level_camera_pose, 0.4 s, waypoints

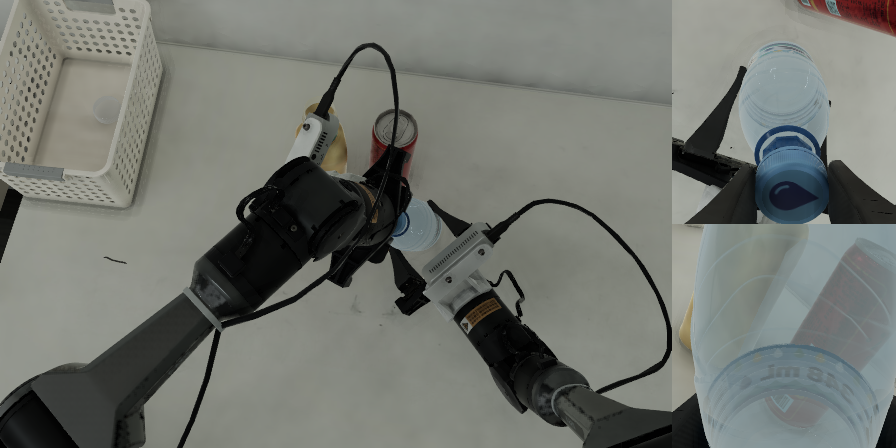R 98 837 311, -48 21 85, 74 -42 53, 63. L 54 718 279, 33 89 30, 44 -43 79, 29. Camera 931, 0 93 36, 100 0 0
R524709328452521585574458553063 L514679320533589530544457579029

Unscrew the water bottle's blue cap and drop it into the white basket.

R533709337447526581578477558023 L483675337523588541542453578000
